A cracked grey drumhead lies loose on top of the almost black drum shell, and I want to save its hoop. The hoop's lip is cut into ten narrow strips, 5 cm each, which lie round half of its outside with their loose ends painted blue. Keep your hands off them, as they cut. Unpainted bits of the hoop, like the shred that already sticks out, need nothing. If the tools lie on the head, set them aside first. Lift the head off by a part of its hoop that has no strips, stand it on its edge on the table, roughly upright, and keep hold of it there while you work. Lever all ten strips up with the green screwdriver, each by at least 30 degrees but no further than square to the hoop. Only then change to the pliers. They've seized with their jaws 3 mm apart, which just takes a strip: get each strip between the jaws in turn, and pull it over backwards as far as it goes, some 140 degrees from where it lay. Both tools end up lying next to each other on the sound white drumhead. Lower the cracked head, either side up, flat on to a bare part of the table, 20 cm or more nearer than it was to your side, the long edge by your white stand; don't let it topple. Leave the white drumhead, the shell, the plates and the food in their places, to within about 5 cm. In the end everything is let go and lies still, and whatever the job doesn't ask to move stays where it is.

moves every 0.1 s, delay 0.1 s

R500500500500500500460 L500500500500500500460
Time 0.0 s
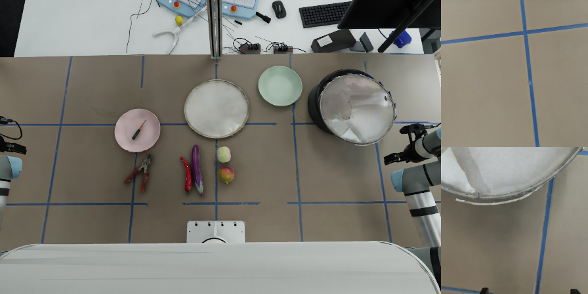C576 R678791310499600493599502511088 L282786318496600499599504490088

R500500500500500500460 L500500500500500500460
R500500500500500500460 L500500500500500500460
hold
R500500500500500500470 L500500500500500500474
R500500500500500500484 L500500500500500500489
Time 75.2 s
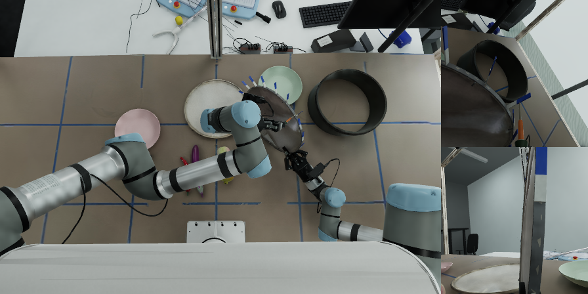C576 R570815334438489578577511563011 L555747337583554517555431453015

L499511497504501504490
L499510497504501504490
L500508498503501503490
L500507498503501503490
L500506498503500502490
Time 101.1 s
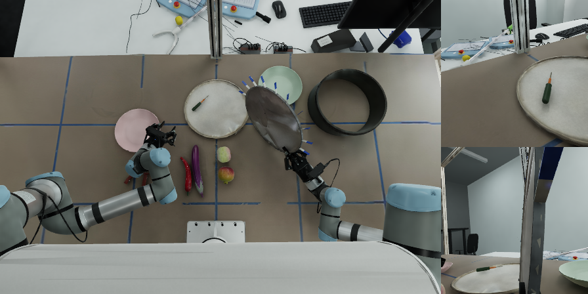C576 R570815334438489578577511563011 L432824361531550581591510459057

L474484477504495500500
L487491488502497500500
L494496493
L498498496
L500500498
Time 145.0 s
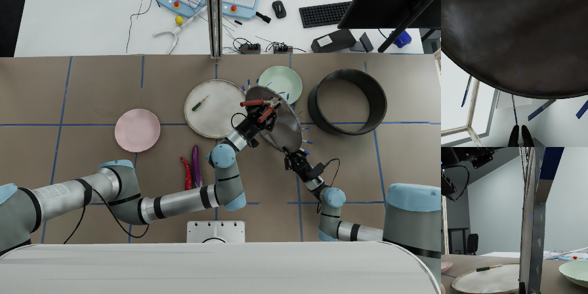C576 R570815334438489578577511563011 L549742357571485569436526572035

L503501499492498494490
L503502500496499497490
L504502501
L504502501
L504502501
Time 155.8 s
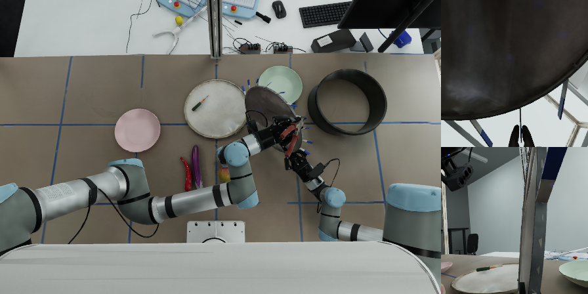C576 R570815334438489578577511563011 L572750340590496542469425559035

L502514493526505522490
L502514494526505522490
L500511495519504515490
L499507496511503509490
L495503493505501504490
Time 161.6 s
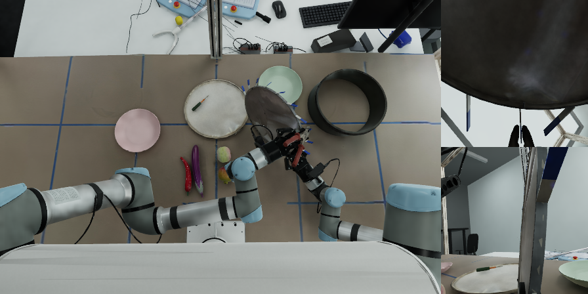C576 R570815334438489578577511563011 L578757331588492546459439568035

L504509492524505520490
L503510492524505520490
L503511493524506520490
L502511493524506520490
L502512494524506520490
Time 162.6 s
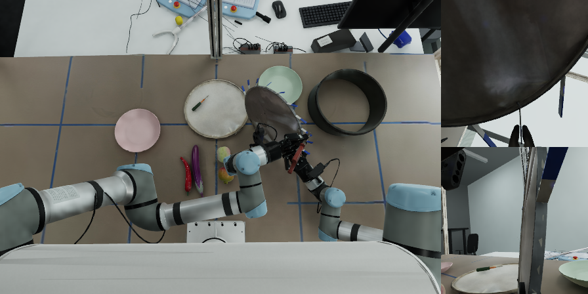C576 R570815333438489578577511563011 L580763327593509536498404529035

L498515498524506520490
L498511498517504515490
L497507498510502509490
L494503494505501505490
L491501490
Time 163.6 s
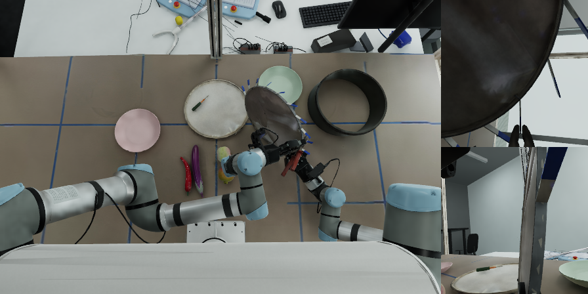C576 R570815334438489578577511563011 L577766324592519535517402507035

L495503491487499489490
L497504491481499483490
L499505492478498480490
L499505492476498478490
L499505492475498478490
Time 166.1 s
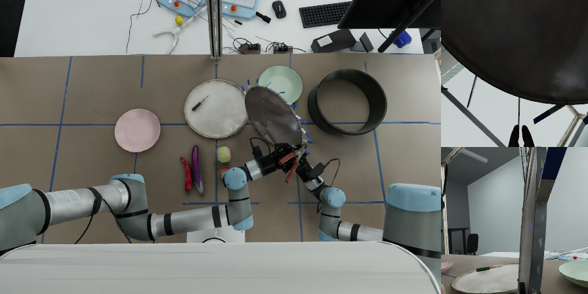C576 R570815334438489578577511563011 L577769319591486538463433564035

L502501502
hold
hold
hold
hold
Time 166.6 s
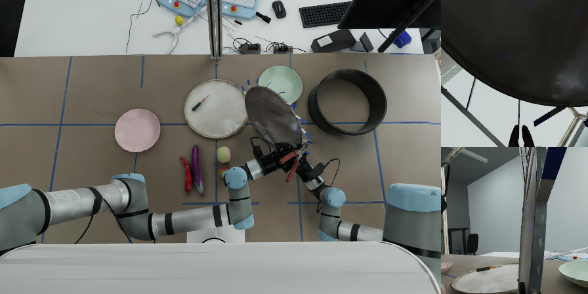C576 R570815334438489578577511563011 L578769319591486538463433564035

hold
L501500500
L502500501501501500490
L504500502
L505500504
L507501506
L509502507
L510502508
L511502509
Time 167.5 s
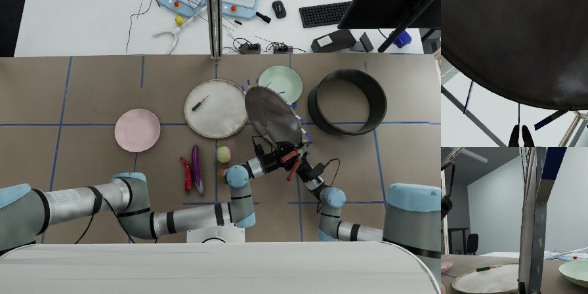C576 R570815334438489578577511563011 L580769320592486537464433564035

L509502507502500501490
L506502504504501503490
L505504500510502508490
L504506497515503512490
L503508495519504516490
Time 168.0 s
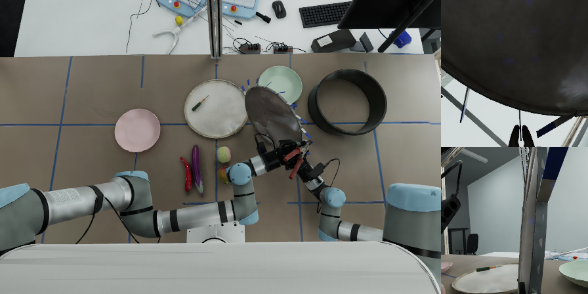C576 R570815334438489578577511563011 L582770322592487537465431563035

L503509494521505518490
L502510494523505519490
L502510494524505519490
L502510495524506519490
L501510495524506520490
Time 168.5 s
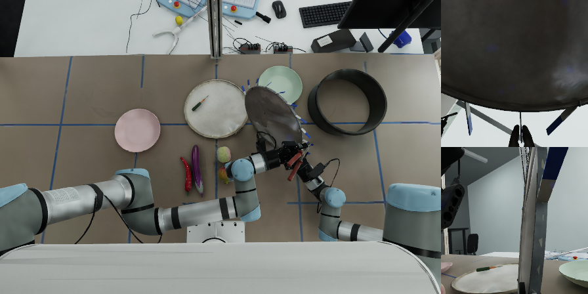C576 R570815334438489578577511563011 L583773321595496531481414548035

L501511496524506520490
L500512496524505520490
L499512497524505520490
L499512497524505520490
L498512498525505520490
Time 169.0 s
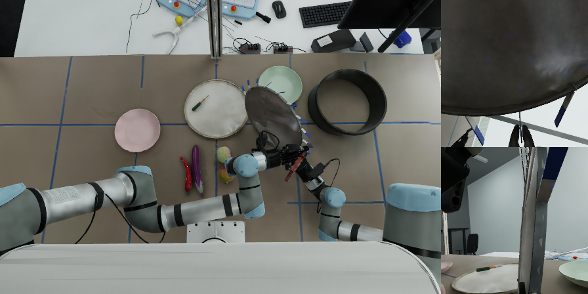C576 R570815334438489578577511563011 L584776319596509526502403525035

L498513499525506520490
L497513500525506520490
L496513500524506520490
L495513501524506520490
L495513502524505520490
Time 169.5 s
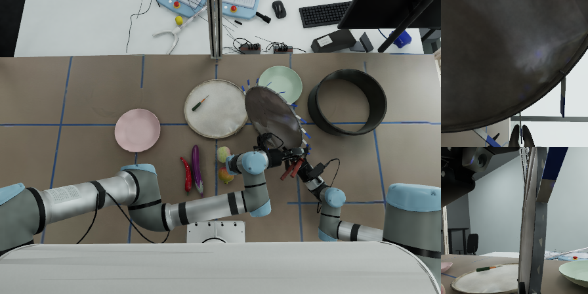C576 R570815334438489578577511563011 L583780319594524524525403497035

L495510501517504515490
L496506500510502509490
L493503495505501505490
L491501491
L488499487
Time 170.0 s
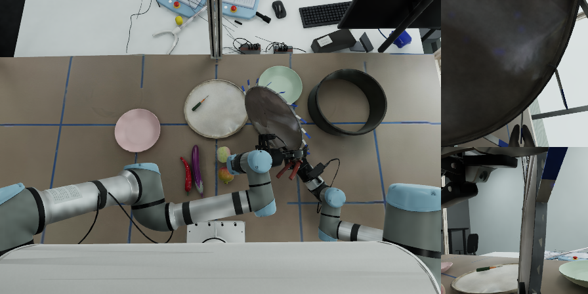C576 R570815334438489578577511563011 L582782319591532525538409481035

L487501484
L486501484
L489502487
L492504489494499495490
L495505491487497490490
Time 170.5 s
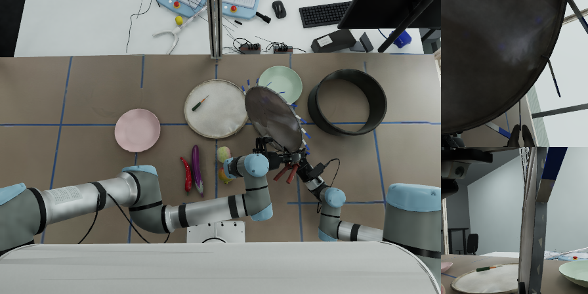C576 R570815334438489578577511563011 L579781315591533525538410480035

L497506492481496485490
L498507492477495481490
L498507492475495480490
L498507492474494479490
L498507492474494479490
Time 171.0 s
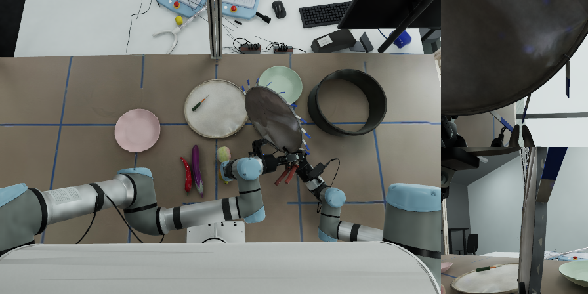C576 R570815334438489578577511563011 L578782314594524524526404496035

L498507493474494479490
L498507493474494479490
L498507493474495479490
L498506494480496483490
L498507495481496485490
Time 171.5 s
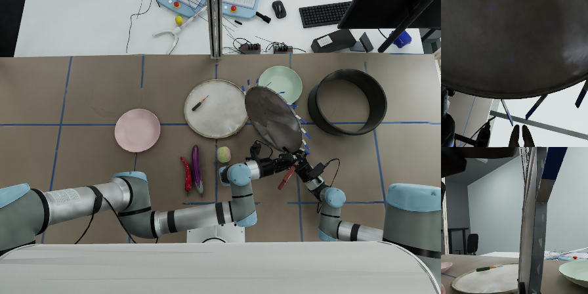C576 R570815334438489578577511563011 L578783312596508526501403526035

L498508495482496486490
L498507495483496487490
L499507497487497490490
L500506498491498494490
L500505500495499497490
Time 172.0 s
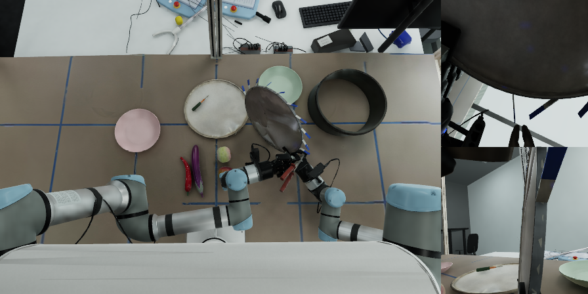C576 R570815334438489578577511563011 L578784311596499529486410542035

L501505500
L501504501
L502503501
L503502501
L504501502
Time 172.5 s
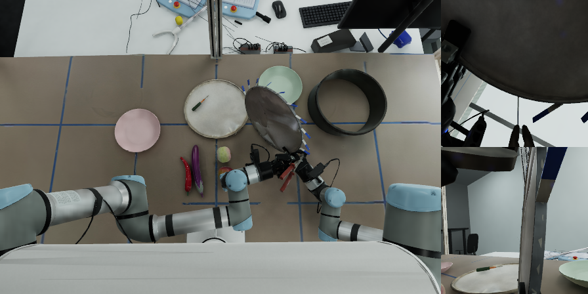C576 R570815334438489578577511563011 L578786311595498530484412545035

L503501502
L503501502
L503500502
L503501502
L502500502
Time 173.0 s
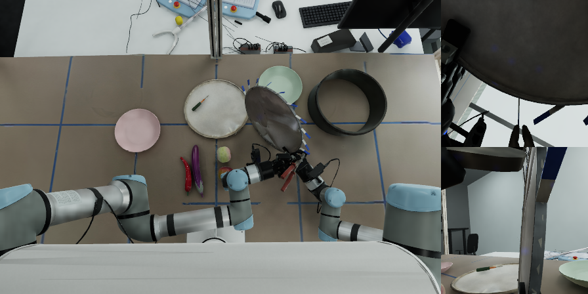C576 R570815334438489578577511563011 L579786312595498530484412545035

L502500501
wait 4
L500500501
L501501502500501499490
L503501503
L504501504
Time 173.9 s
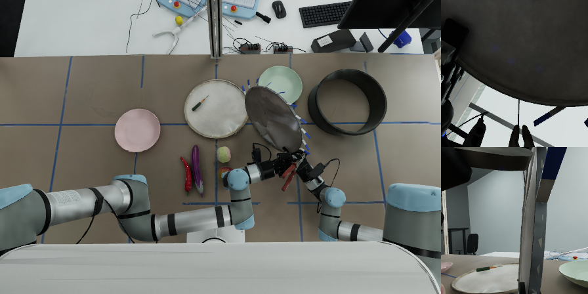C576 R570815334438489578577511563011 L580786312595498530484412545035

L507502506
L509502507
L510503508
L511503509
L509502507502500501490
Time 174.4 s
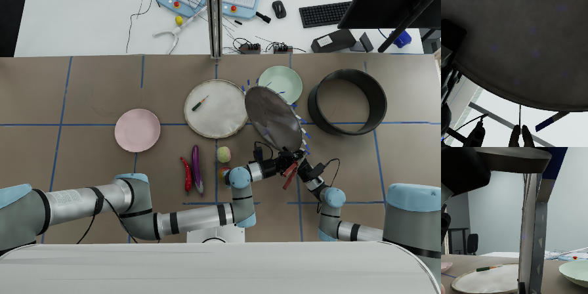C576 R570815334438489578577511563011 L582787314596497529484412545035

L506503504504501503490
L504505501510502508490
L502507499515503512490
L501509497519504516490
L501511497522505518490
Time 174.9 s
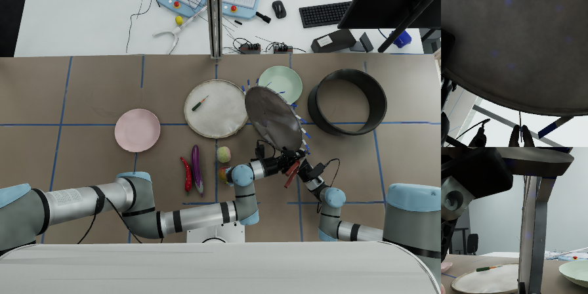C576 R570815334438489578577511563011 L584788315596500528489409539035

L500512497523505519490
L499512497524506520490
L499512498524506520490
L498512498524506520490
L498512499524505520490
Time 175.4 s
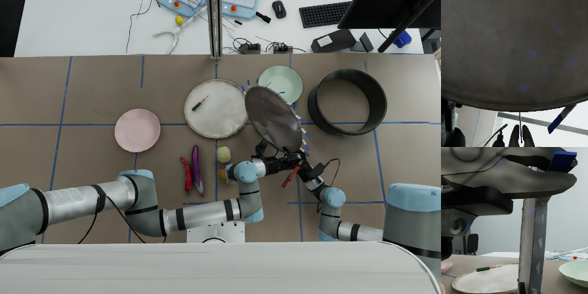C576 R570815334438489578577511563011 L584791314596513524510402517035

L497512499524505520490
L496512500524505520490
L496512501524506520490
L495512502524506520490
L495512502524506520490
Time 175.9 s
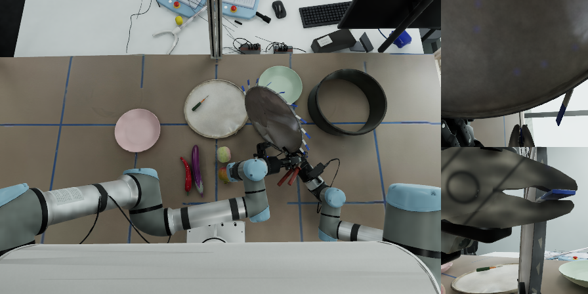C576 R570815333438489578577511563011 L584794314594526524528404494035

L494512503525506520490
L494512504525506520490
L493512504525505520490
L493511504524505520490
L494508502517504514490
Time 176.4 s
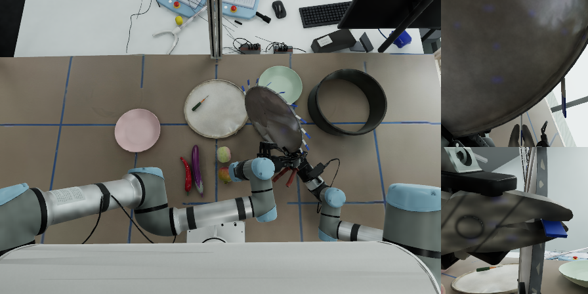C576 R570815333438489578577511563011 L582798315588540527547419466035

L496505500510502508490
L495503496505501504490
L494502493
L493501491
L491502490
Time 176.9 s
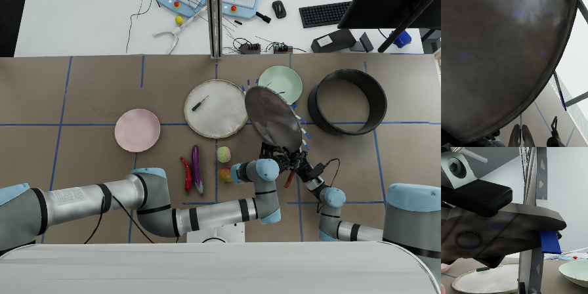C576 R570815333438489578577511563011 L581799315585544530553428456035

L491502490
L491502491
L492502491
L492503492
L493503492
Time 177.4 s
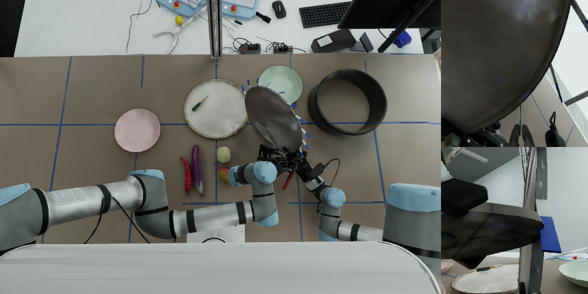C576 R570815334438489578577511563011 L579799313585544530553428456035

L493503493
L494503494
L495503494
L496503495
L496502495
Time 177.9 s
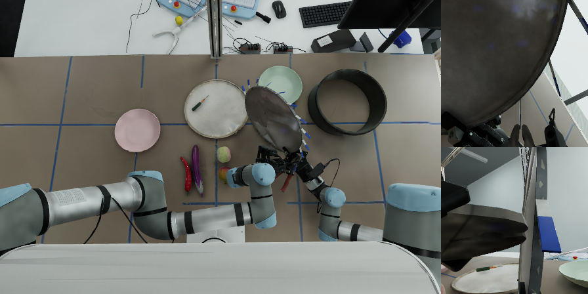C576 R570815334438489578577511563011 L577799312585544530553428456035

L496502495499500500490
L496501495
L496501495498500499490
L496501495
L496501495
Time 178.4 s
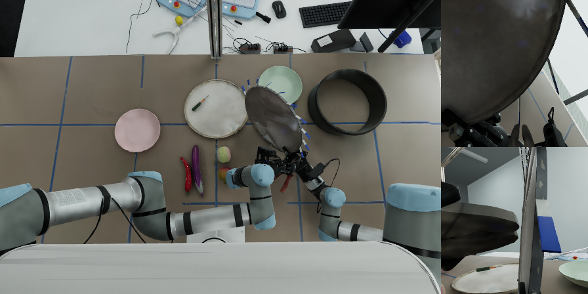C576 R570815334438489578577511563011 L577798311585544530553428456035

L496501495498500499490
L496501495
L497501495498500499490
L497501495
L497501496
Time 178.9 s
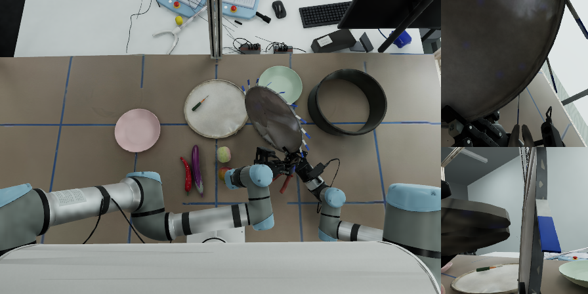C576 R570815334438489578577511563011 L576798310585543529552426457035

L497502497
L498502497
L498503497
L498503498
L498503498
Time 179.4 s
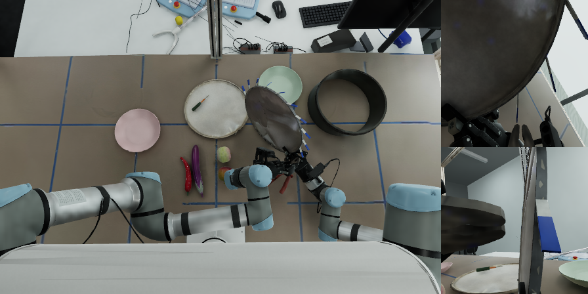C576 R570815334438489578577511563011 L576797309586543529552425458035

L499502499
hold
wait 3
L489501513501499503490
L459505544504496510490
L419507582507493518490
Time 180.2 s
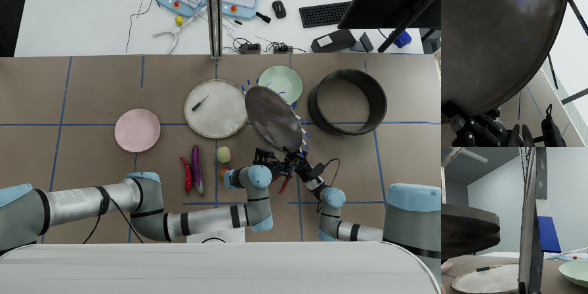C576 R570815334438489578577511563011 L575798309585544529553426458035

L424506577507493517490
L396503596508491522490
L420501572506493517490
L406497578506492519490
L416495567504493517490
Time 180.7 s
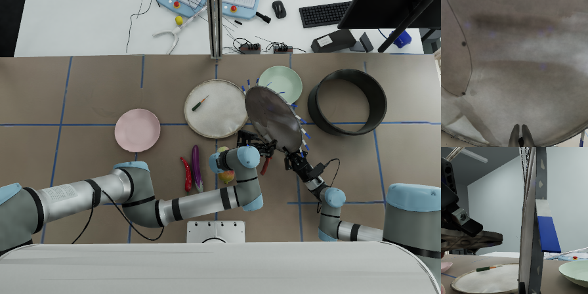C576 R570815334438489578577511563011 L551800332573556538568440458035

L435495551503494513490
L457496534502496509490
L476497519501498505490
L488498510
L494498506
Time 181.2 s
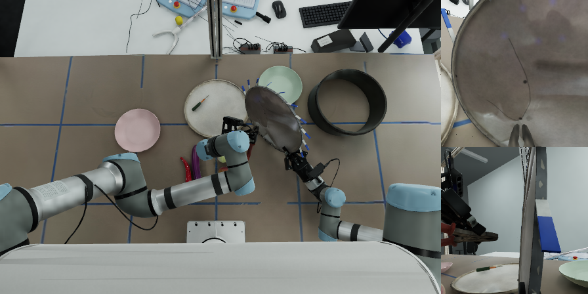C576 R570815334438489578577511563011 L533800346564564543577450460035

L497498504
L498499502
hold
hold
hold
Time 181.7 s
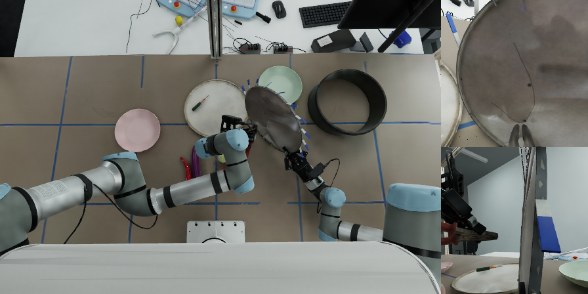C576 R570815334438489578577511563011 L532799347563564544578451460035

hold
L498505507502501501490
L490520525507503504490
L475541551513507509490
L455563580520510514490
L433579602525513519490
L441565584521511516490
L426568590523512518490
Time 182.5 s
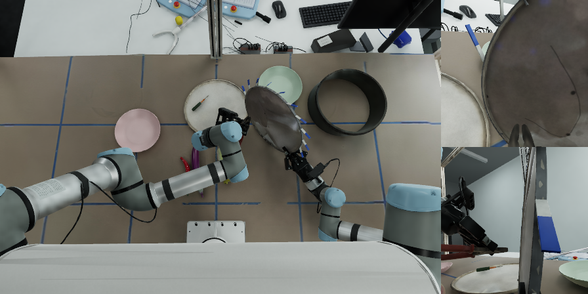C576 R570815334438489578577511563011 L523812364560564548578466448035

L417565587522512518490
L432551568517509514490
L429546563516509514490
L442535548512507511490
L458525533509505508490
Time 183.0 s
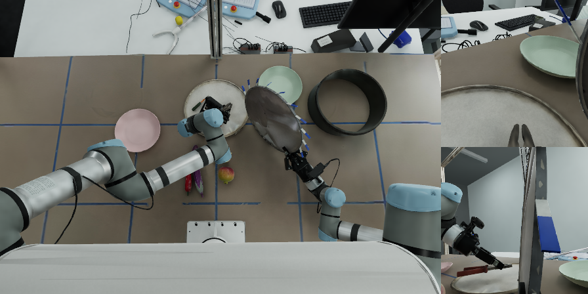C576 R570815334438489578577511563011 L504829385556562555576489436035

L472515521506503505490
L485509511503501503490
L492504506
L495502503
L498501502
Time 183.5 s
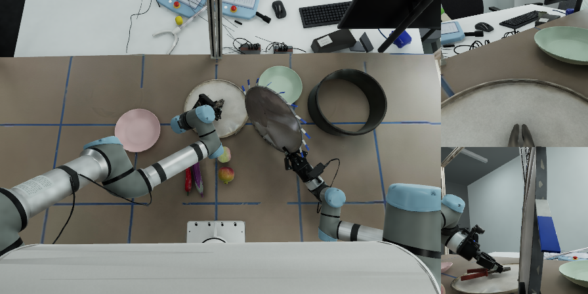C576 R570815334438489578577511563011 L494835393554562557573499432035

hold
hold
hold
L502498500
L502499499
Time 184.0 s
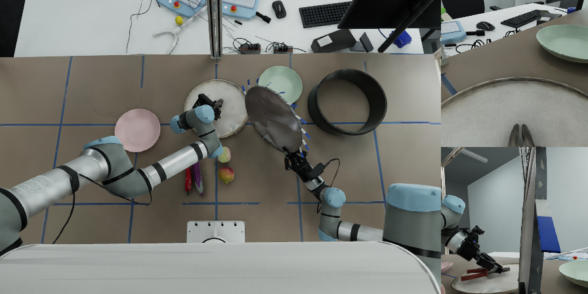C576 R570815334438489578577511563011 L493835394553562557574500432035

hold
hold
L501499499500500500522
L500500499500500500522
L500494499500500500522
L500489499500500500522
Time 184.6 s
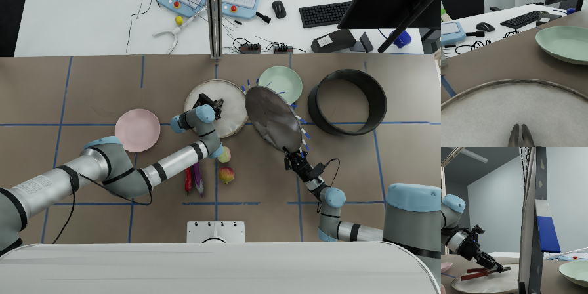C576 R570815334438489578577511563011 L493834394553562557574500432035

L499484500500500500517
L496482500
L496479501
L496479500
L496485500
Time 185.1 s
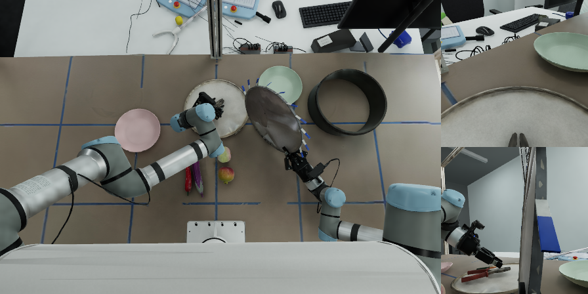C576 R570815334438489578577511563011 L494829394554562558573499432057

L496491500
L496496500
L497499500
L497501501
L497502501
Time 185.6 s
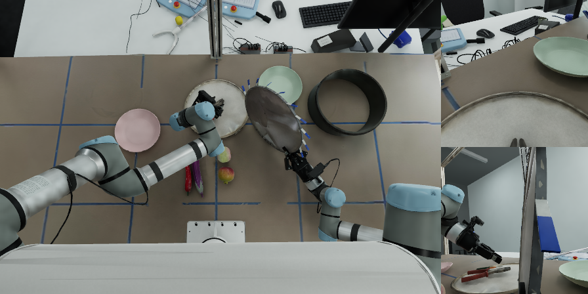C576 R570815334438489578577511563011 L494826394554562558573499432057

L498502501
L498502500
L499502500
hold
hold
hold
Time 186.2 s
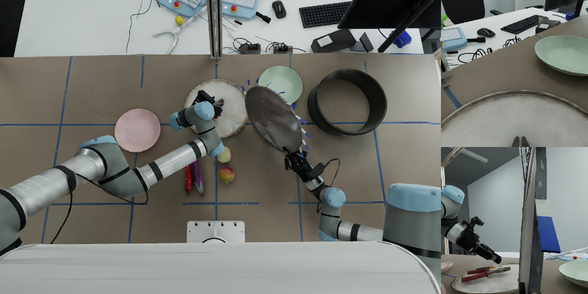C576 R570815334438489578577511563011 L493826394553562557574500432057

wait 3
L499495498
L494487493
L487474485
L477462476
L470452469
L466449467
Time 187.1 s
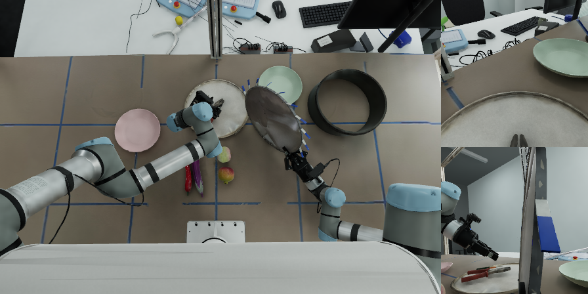C576 R570815334438489578577511563011 L491821391554562558573499432057

L470456470
L477468479
L485480487
L491489493
L495495497
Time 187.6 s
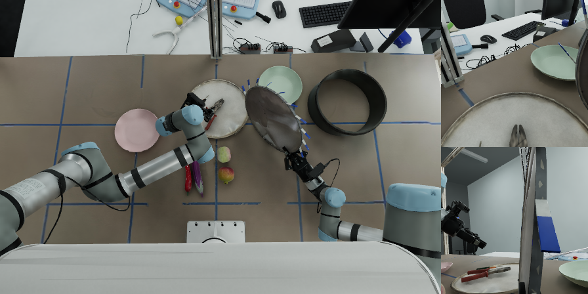C576 R570815334438489578577511563011 L484809383554562558573499432057

L497498498
hold
hold
hold
hold
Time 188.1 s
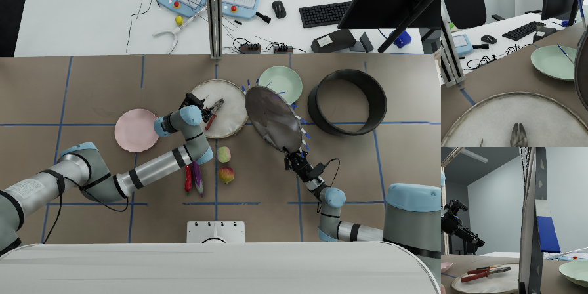C576 R570815333438489578577511563011 L482808382553562558574499432057

hold
R502499492499497499490
R506496474495490497490
R512492449490482495490
R517487426485475494490
R520484416482472493490
R518485424483475494490 L502498500
R513488445488482495490
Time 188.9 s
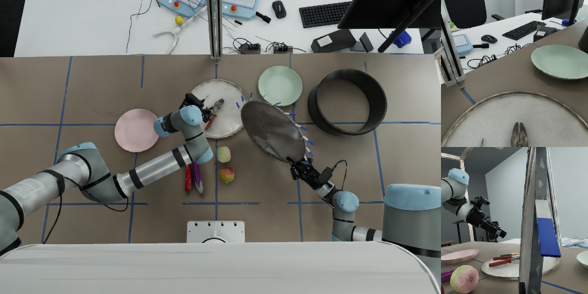C576 R574813318424500566565515575011 L482809382553562558574500432057

R508492465492489497490
R504496481496494498490
R502498490498497499490
R501499495
R501499498
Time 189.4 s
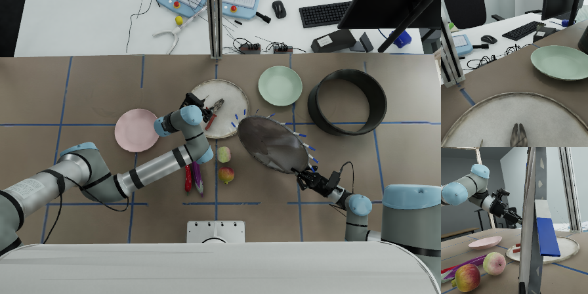C576 R576810308417508555556520581011 L483808382553562558574500432057

hold
hold
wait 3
R500500500499501501490
R501502496495500503490
R503504490490501506490
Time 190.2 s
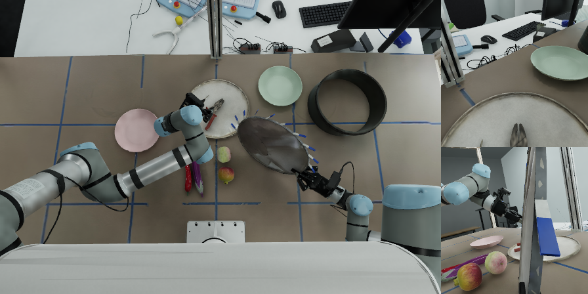C576 R577810307417508555555520581011 L483808382553562558574499432057

R505507482484500509490
R508509475477500512490
R511511468471500515490
R514512463465501518490
R516512459460501520490
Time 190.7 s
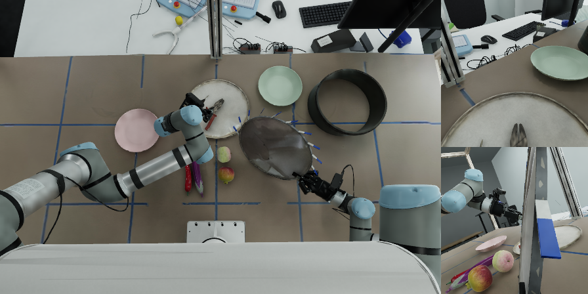C576 R578812303416510554553536576011 L483808382553562558574499432057

R517511456456502521490
R518510455454502522490
R519509455452503522490
R520508457452503522490
R520507459453504521490
